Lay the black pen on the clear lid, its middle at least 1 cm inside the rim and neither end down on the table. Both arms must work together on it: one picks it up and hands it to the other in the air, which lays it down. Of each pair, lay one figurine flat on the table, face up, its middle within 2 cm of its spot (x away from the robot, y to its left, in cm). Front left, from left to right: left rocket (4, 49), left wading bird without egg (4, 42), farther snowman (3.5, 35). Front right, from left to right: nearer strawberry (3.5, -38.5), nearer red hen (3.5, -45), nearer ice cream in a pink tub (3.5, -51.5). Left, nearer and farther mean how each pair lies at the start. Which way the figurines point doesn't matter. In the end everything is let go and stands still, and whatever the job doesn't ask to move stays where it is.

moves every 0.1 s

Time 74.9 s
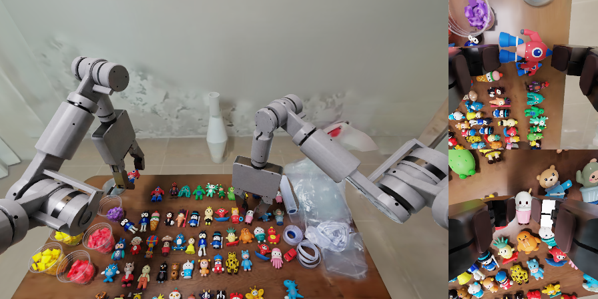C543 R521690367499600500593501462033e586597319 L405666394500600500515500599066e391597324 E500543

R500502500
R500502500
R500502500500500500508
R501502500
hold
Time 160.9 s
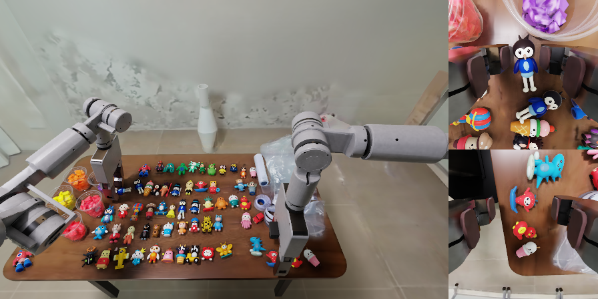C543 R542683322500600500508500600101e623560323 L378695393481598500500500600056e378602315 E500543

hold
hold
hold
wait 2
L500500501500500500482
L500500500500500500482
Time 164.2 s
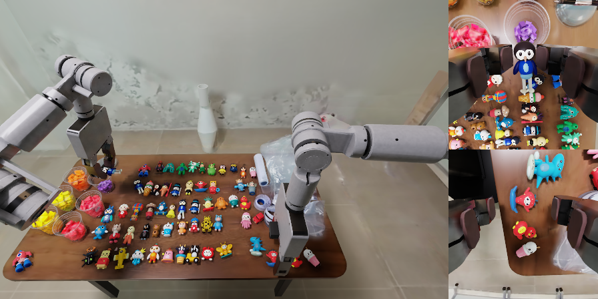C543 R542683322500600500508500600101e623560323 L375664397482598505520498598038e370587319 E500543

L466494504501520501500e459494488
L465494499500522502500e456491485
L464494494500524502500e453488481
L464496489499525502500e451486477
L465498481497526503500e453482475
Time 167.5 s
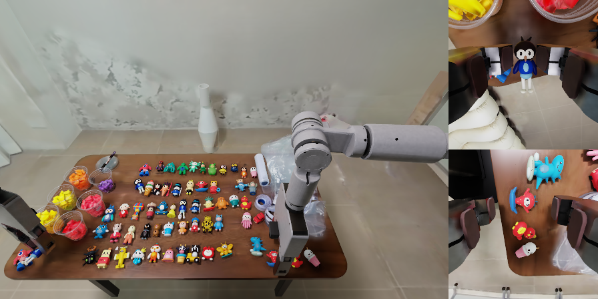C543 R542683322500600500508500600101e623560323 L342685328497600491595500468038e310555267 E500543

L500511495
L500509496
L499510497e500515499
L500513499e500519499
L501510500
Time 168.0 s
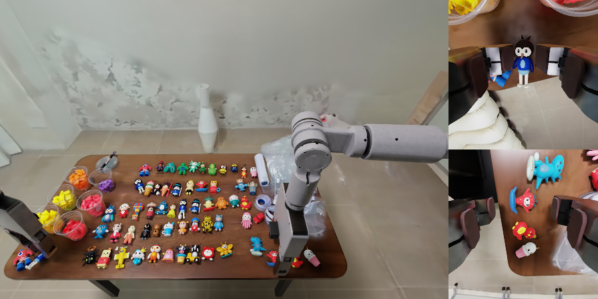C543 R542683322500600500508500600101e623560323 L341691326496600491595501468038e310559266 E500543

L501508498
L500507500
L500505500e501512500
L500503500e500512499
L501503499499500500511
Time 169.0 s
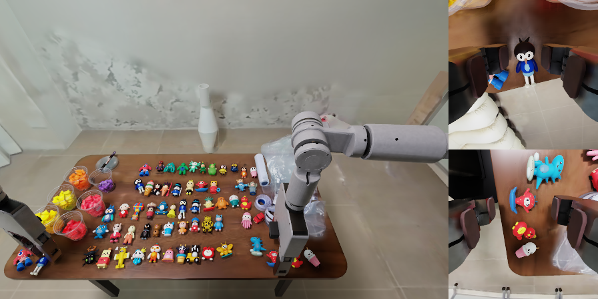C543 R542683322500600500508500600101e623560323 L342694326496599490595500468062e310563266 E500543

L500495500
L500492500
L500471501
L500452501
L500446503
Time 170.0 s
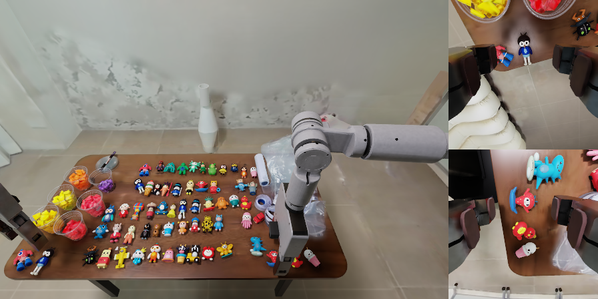C543 R542683322500600500508500600101e623560323 L342665326497600491595500468101e309549263 E500543

L500493500e500505501
hold
hold
hold
hold
L501500505e501503504
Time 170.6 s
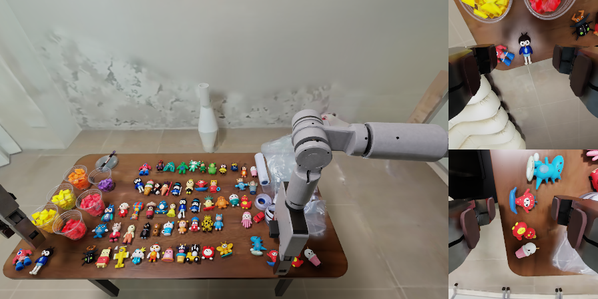C543 R542682322500600500508500600101e623560323 L342662326497600491595500468101e310549264 E500543

L502502518502497500500e503508512
L505503536504494501500e506515521
L510504550505491501500e511521531
L516505562506488500500e516525538
L522504569507486500500e522527544
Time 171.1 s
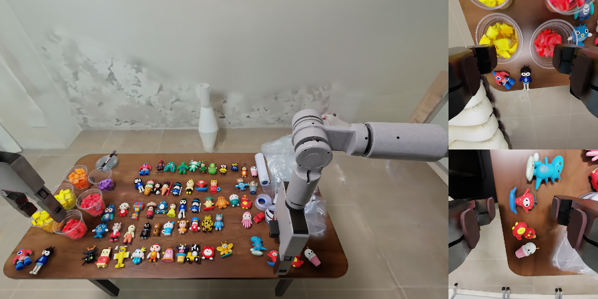C543 R542681322500600500508500600101e623560323 L346664351496600499599504485101e316558279 E500543

L529504572507484499500e529528547
L537503573507483499500e537527550
L544502570506483499500e544525551
L551502565505483498500e551523550
L555501556504483497500e555519546
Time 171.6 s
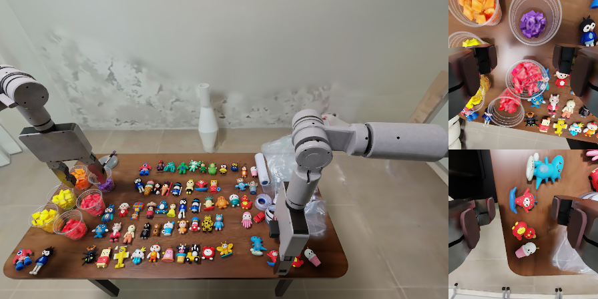C543 R542681322500600500508500600101e623560323 L366666388496600509598502519101e337571304 E500543

L557501546502483497500e557514540
L556501536501485498500e558509536
L554501527501487499500e554506528
L549501519500488500500e550504523
L541500512499491500500e543501517
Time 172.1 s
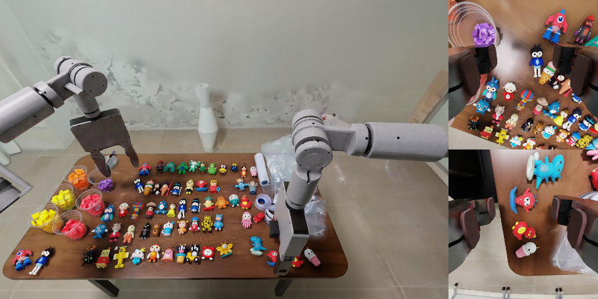C543 R542681322500600500508500600101e623560323 L392667404495599509589501545101e364576320 E500543

L531499508500494499500e531500511
L519500503500497500500e517501505
L507500501e508500503
hold
hold
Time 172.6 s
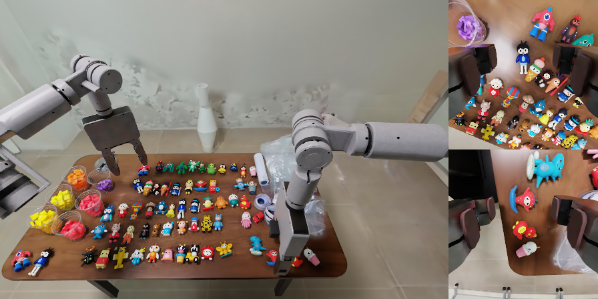C543 R542681322500600500508500600101e623560323 L399666405494599509587500549101e372577322 E500543

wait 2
L501518500e500509498
L501550500500499499500e501524495
L499557498e501527494
L499530496e502513497
L499507498
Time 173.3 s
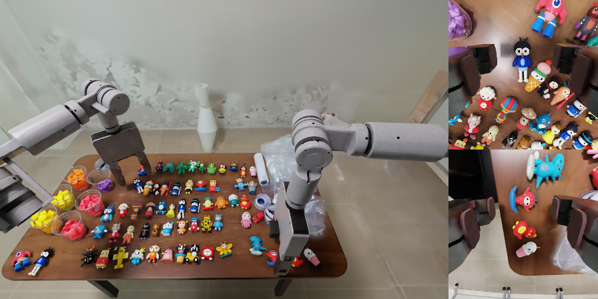C543 R542681322500600500508500600101e623560323 L399683405495600509587500550101e372584321 E500543

hold
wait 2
L500501500500500500460
L499502500499500500460
L499502500499500500465
L499502500500500500470
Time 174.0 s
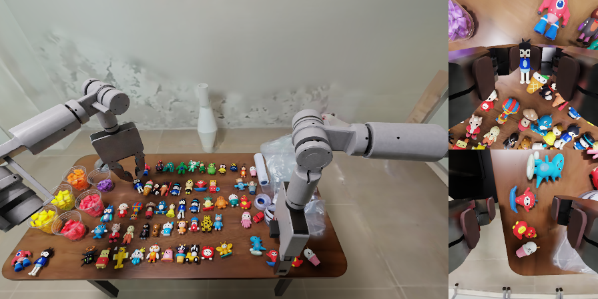C543 R542681322500600500508500600101e623560323 L398684405495600508587500550028e372584321 E500543

L500503500e502507498
L499503500e504507499
L501502499
L500502500
L499503500
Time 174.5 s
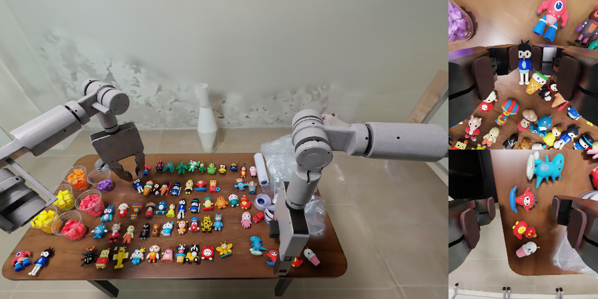C543 R542681322500600500508500600101e623560323 L398684406495600509587500550030e373585320 E500543

L499503500
L499503500
L500502500
L499503499500499501500
L499502500
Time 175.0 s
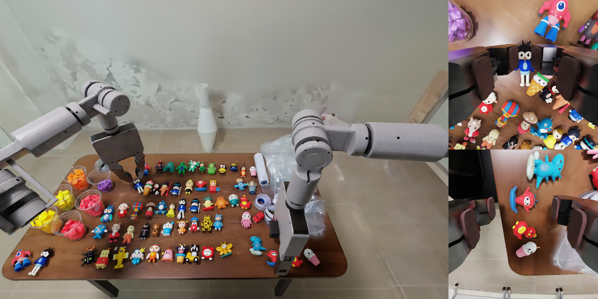C543 R542681322500600500508500600101e623560323 L398685406495599509586500551030e373586320 E500543

L500502500
L500503500
L500503500
L500503500e504506499
L500503500e505506499
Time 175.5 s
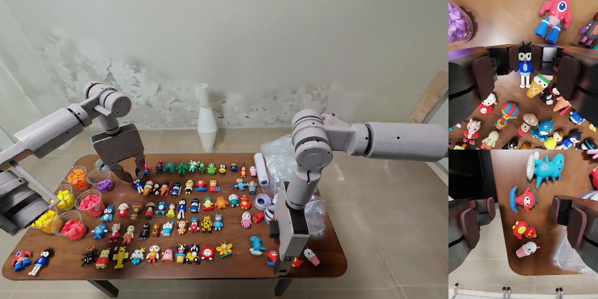C543 R542681322500600500508500600101e623560323 L397686406494599509586501551030e374587320 E500543

L501503499
L501502500
L500502500
L500503500
L500503500
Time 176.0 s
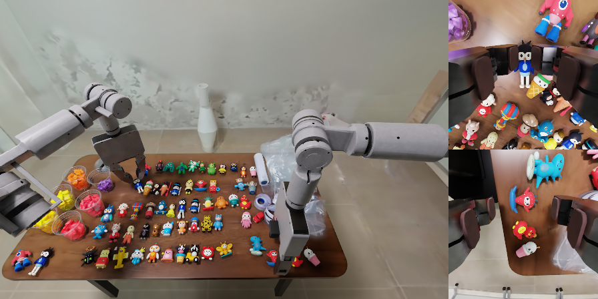C543 R542681322500600500508500600101e623560323 L398687406494599509586501551030e374588320 E500543

L500503500
L500503500
L500503500
hold
L500502500
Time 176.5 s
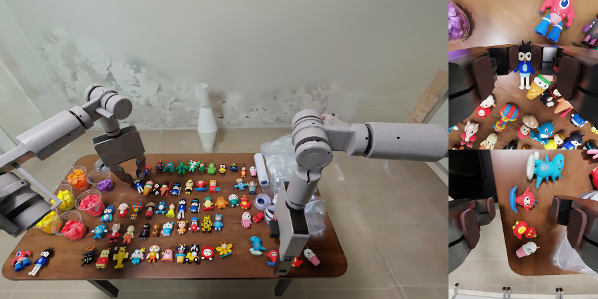C543 R542681322500600500508500600101e623560323 L397688406494599509586501551030e375588320 E500543

L500503500
L500503500
L500502500
L500502500
hold
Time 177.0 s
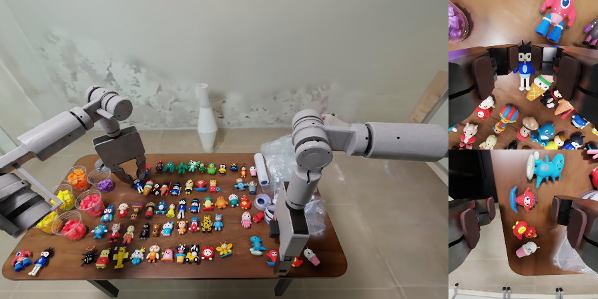C543 R542681322500600500508500600101e623560323 L397689406494599509586500551030e375589320 E500543

L500502500
L500502500e504505499
L500502500e504505499
L502503500
L500502500
L500502500
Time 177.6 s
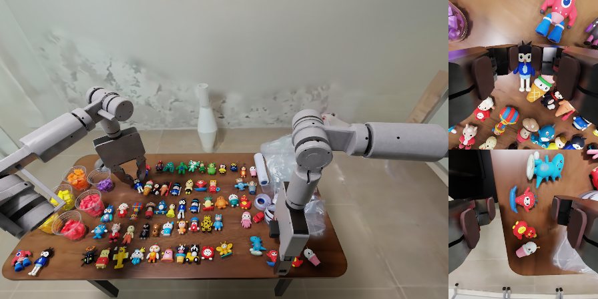C543 R542681322500600500508500600101e623560323 L397690406494599509586501551030e376590320 E500543

L500502500
L500502500
L500502500
L500502500
L500502500
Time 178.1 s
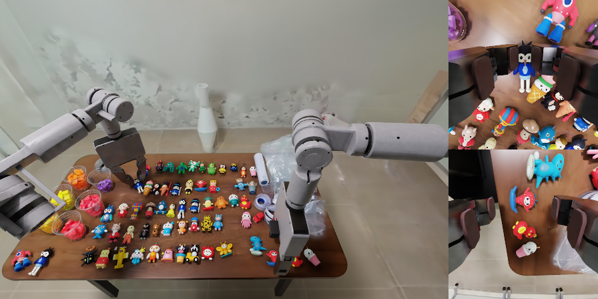C543 R542681322500600500508500600101e623560323 L397691406494599509586501551030e376590320 E500543

L500502500
L500502500
L500500500
hold
hold
L500499499
L501498499
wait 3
L500501500
L500502500
L500503500
L500504500
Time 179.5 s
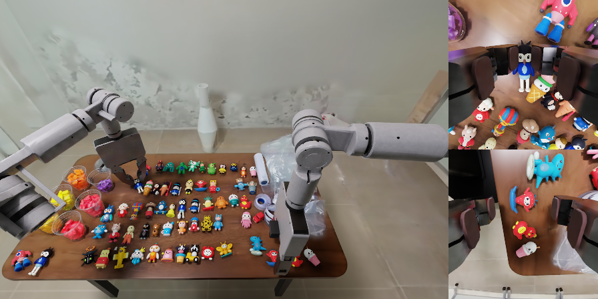C543 R542681322500600500508500600101e623560323 L398691406494599509586501551030e375591319 E500543

L497502495500508500500
L495501490500516500500
L494501488500518500500
L494501488500517500500
L496501493500509500500
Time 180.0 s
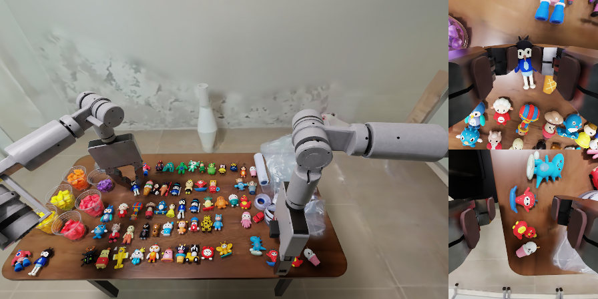C543 R542681322500600500508500600101e623560323 L396691402497599510597500526030e367594316 E500543

L496502494500509500500
L496501492500514500500
L496501493500510500500
L497501497500504500500
hold
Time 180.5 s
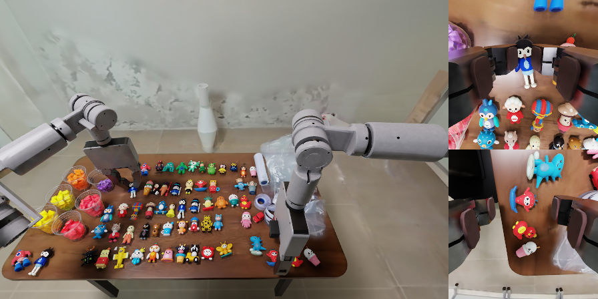C543 R542681322500600500508500600101e623560323 L395691399499599511599500511030e363594313 E500543

L500498499500500500506
L500496499500500500506
L500490499
L500484498
L500486499500500500525
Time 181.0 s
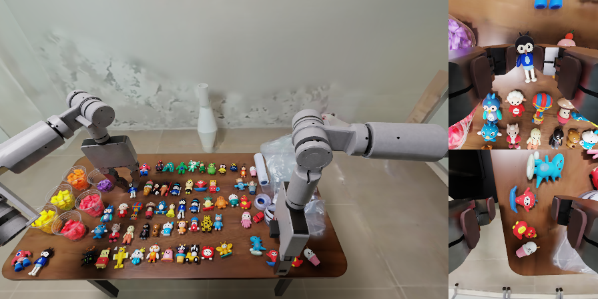C543 R542681322500600500508500600101e623560323 L395687397499600510599500511045e362593314 E500543

L500490500500500500526
L500492500500500500507
L500492500
L500495500
L501500500
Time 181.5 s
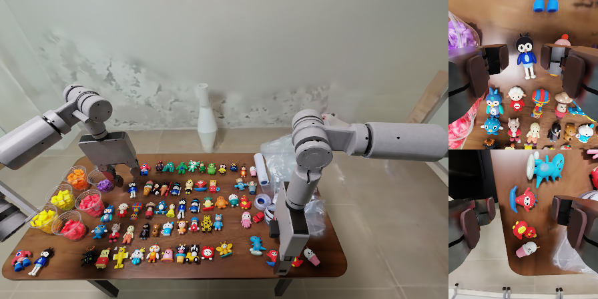C543 R542681322500600500508500600101e623560323 L395684397499600510599500511062e363591315 E500543

hold
L500501500
L500500500
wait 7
L511501502499503500500e510498505
L535501506497510500500e534492516
L554498507495515499500e551486522
L546496504496512499500e544486517
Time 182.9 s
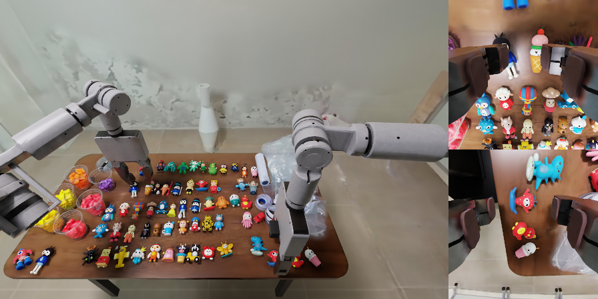C543 R543681322500600500508500600101e623560323 L409684399500600505600500496062e374588320 E500543

L522498501498505500500e521494507
L505500500
hold
hold
hold
L500501500500500500467
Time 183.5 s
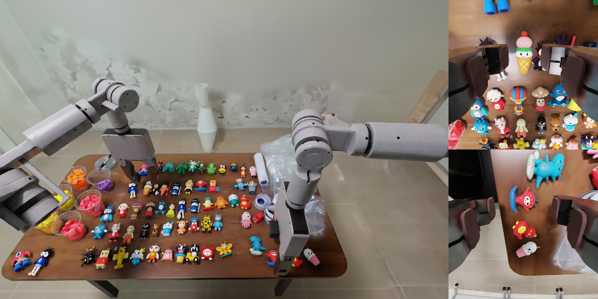C543 R542681322500600500508500600101e623560323 L413683399500600504600500494047e379587322 E500543

L500502500500500500467
L500502500
L500503500
L499503500
L499503500500501500500
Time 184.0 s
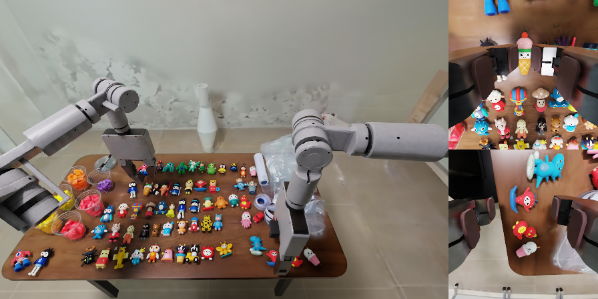C543 R542681322500600500508500600101e623560323 L413684400500600504600500493029e379587321 E500543

L500503500
L500502500
L500503500e501507498
L500503500e501507498
L501503499
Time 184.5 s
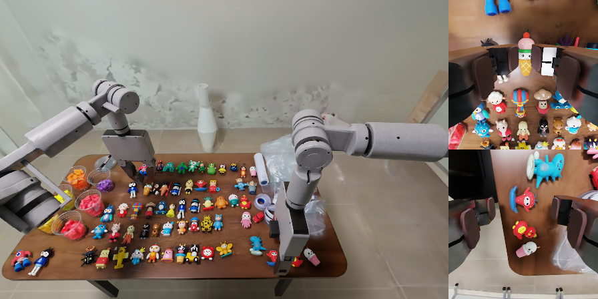C543 R542681322500600500508500600101e623560323 L412685400500600504600500493029e380588321 E500543

L500503500
L500503500
L500503500
L500502500
L500502500
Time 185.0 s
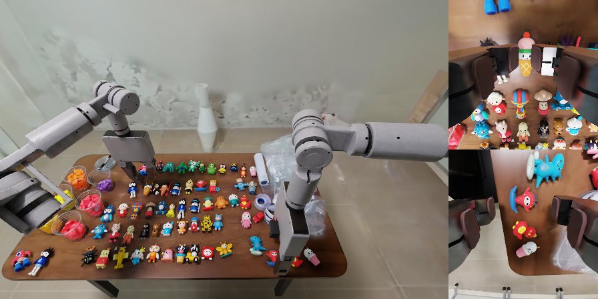C543 R542681322500600500508500600101e623560323 L412686400500600504600500493029e380589321 E500543

L500503500
L500503500
L500503500
L500503500
L500503500
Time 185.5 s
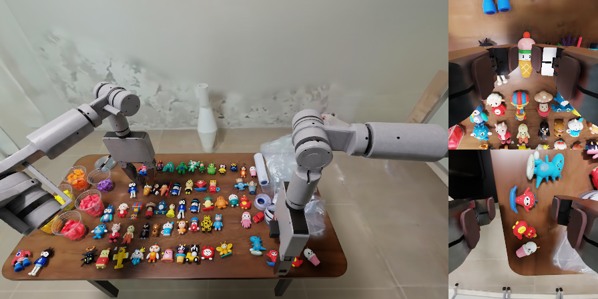C543 R542681322500600500508500600101e623560323 L412687400500600504600500493029e380589321 E500543

hold
L500502500e501506498
L500502500e501507498
L501503499
L500502500
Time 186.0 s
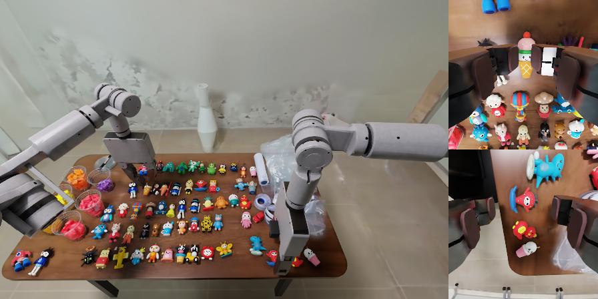C543 R542681322500600500508500600101e623560323 L412688400500600504600500493029e381590321 E500543

L500502500
hold
L501502500
L501502500
L500502500
hold
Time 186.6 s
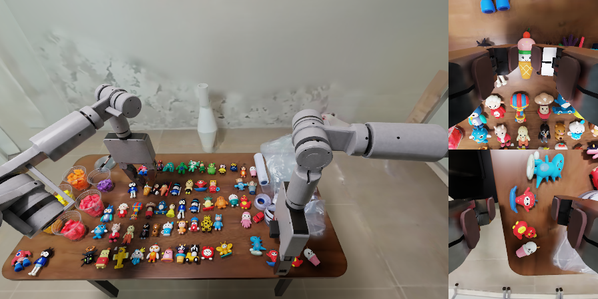C543 R542681322500600500508500600101e623560323 L412689400500600504600500493029e381591320 E500543

L500502500
L500502500
L500502500
L500502500
L500502500
L500502500
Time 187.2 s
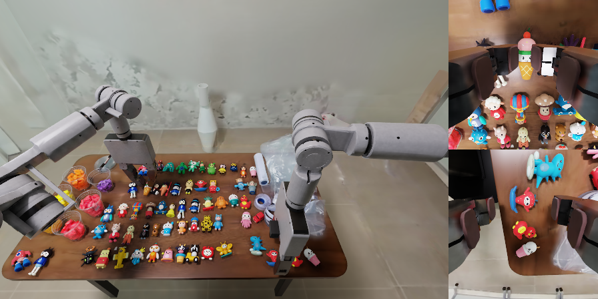C543 R542681322500600500508500600101e623560323 L412690400500600504600500493029e381591320 E500543

L500502500
L500502500
L500502500
L500502500
L501502500
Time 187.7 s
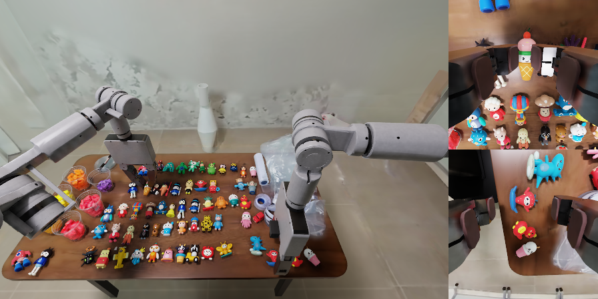C543 R542681322500600500508500600101e623560323 L412690400500600504600500493029e381591320 E500543

L500502500
L500502500
L500502500
L500502500
L500502500
L500500500
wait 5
L495500497500497500500
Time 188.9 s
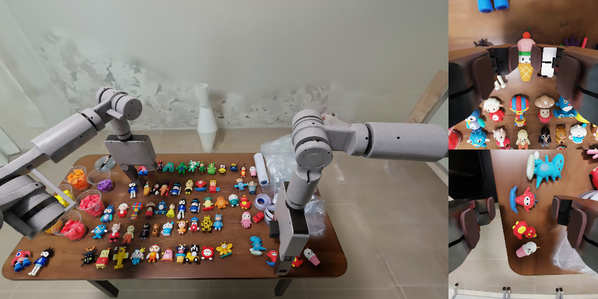C543 R542681322500600500508500600101e623560323 L412691400500600504600500494029e381592320 E500543

L490500493500495500500
L492501495500497500500
L492502495500496500500
L490501493500495500500
L493501495500497500500
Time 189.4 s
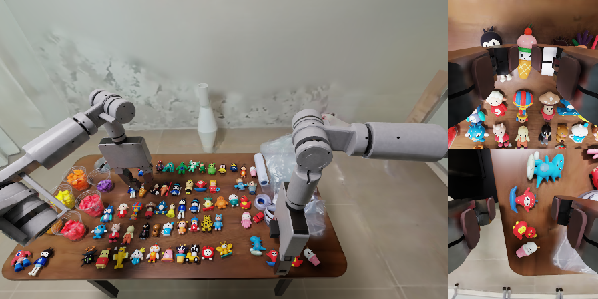C543 R542681322500600500508500600101e623560323 L408691397500600504600500501029e376595318 E500543

L493501495500496500500
L491501494500496500500
L491501495500496500500
L496501497
hold
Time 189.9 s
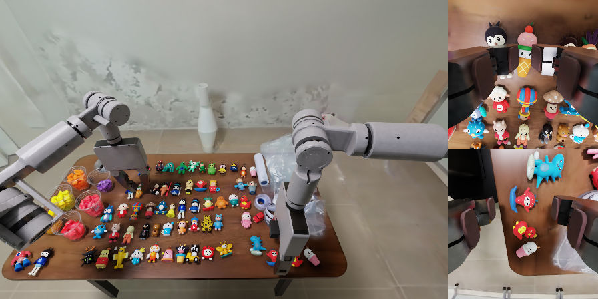C543 R542681322500600500508500600101e623560323 L405691395500600504600500507029e373597316 E500543

L500498500500500500505
L499496500500500500505
L500489500
L500484499
L500486500500500500540
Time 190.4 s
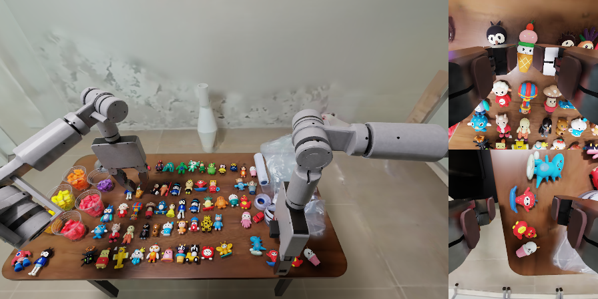C543 R542681322500600500508500600101e623560323 L404687394500600503600500507048e373596316 E500543

L500490501500500500540
L500491501501500500517
L500491500501500500505
L500495500
hold
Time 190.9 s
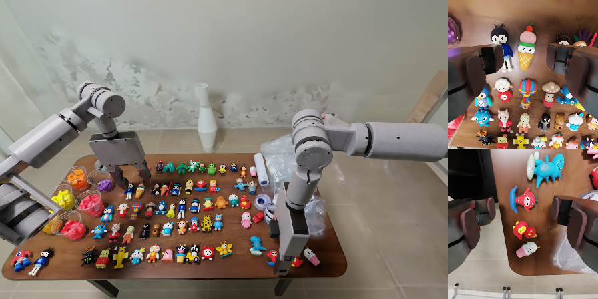C543 R542681322500600500508500600101e623560323 L404683394500600504600500506080e373595317 E500543

hold
L500501500
L500500500
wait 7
L501501500e501500500
L504500502500496500500e504500501
L508500503500491499500e508500502
L512500505500488499500e512501503
L515500506500485499500e516500504
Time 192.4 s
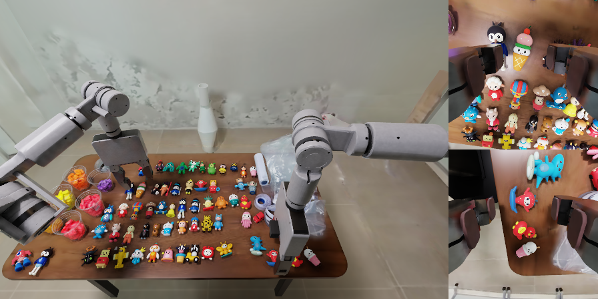C543 R542681322500600500508500600101e623560323 L407683395500600504598499522080e377594318 E500543

L519500506500483499500e518500504
L522501505500480499500e521500504
L525500505500478498500e523499504
L526500504499478498500e525498504
L527500503499477499500e527497504
